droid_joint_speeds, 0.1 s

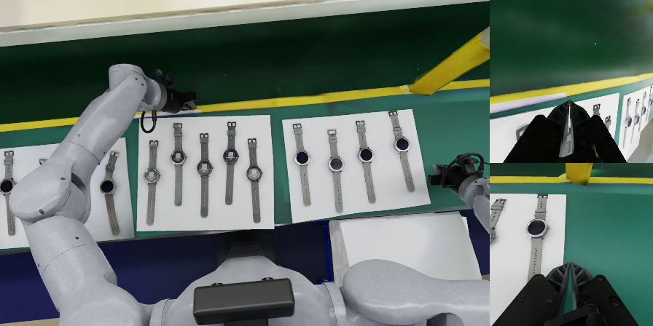R joints -63 9 1 -83 91 -2 17, 245 -584 42, 50 -1 -87, -1 -100 0, 0. L joints 28 -55 -4 -59 -124 55 13, 490 111 42, 5 -50 -87, -3 -87 50, 0. Camera 159 -9 990, 16 -2 -99, -10 -100 0

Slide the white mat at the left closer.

[-0.03, -0.23, -0.06, 0.20, 0.02, -0.09, -0.04, 1.00, 0.07, -0.13, 0.04, 0.20, 0.21, -0.05, -0.22, 1.00]
